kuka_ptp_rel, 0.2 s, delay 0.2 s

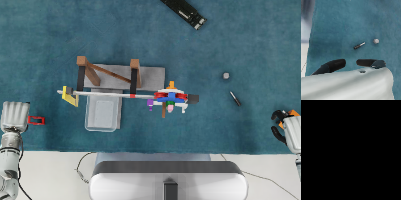R joints -12 -63 29 -95 -106 61 -1, 324 -380 187, 32 43 -85, 92 8 39, 20, tips 2 105 107, -9 122 136, -14 82 80, -29 82 69, -48 84 66. L joints -50 -72 36 -95 38 80 20, 352 455 83, 0 0 -100, 100 4 0, 41, tips -3 92 117, 13 127 139, 14 82 75, 29 81 63, 47 85 58. Camera 218 13 1135, 19 0 -98, 0 -100 0

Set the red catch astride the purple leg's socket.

R: GRIP(27.2)
L: PTP_REL {A1 0.44, A2 -0.92, A3 -0.09, A4 1.11, A5 -0.07, A6 0.02, A7 0.06}
L: GRIP(10.0)
L: SET_thumb({thumb_x -0.7, thumb_y 3.3, thumb_z -4.1})
L: SET_index({index_x 0.2, index_y -6.5, index_z -1.7})
